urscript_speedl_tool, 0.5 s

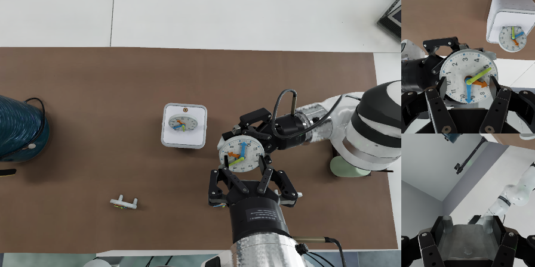R 66 423 22, -96 -2 -30, 22 64 -74, 69. L 92 387 -1, 5 74 67, -100 5 1, 67. Camera 765, 1 99 14, 100 -1 0

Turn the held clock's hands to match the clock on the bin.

speedl(in_tool([0.000, 0.000, 0.000, 0.00, 0.00, 0.00]), a=5) # right
rq_move(114) # right
speedl(in_tool([0.001, -0.001, -0.001, 0.00, 0.00, -0.31]), a=5) # left
rq_move(60) # left
